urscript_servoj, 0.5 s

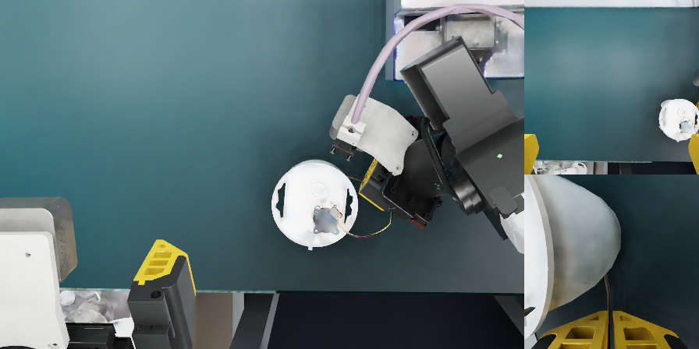R joints 30 120 77 -46 -36 -25, 273 57 28, -30 52 -80, 74 -40 -54, 1. L joints 13 76 97 -83 6 10, 274 265 322, 48 1 -88, 2 -100 0, 94. Camera 392 104 698, -16 11 -98, -2 -99 -11
servoj([0.5282, 2.1014, 1.3486, -0.8095, -0.6302, -0.4415]) # right
rq_move(252) # right
servoj([0.2183, 1.3294, 1.7012, -1.4513, 0.0989, 0.1815]) # left
rq_move(0) # left

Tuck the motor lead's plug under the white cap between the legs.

servoj([0.5323, 2.1105, 1.3548, -0.8169, -0.6187, -0.4515]) # right
rq_move(255) # right
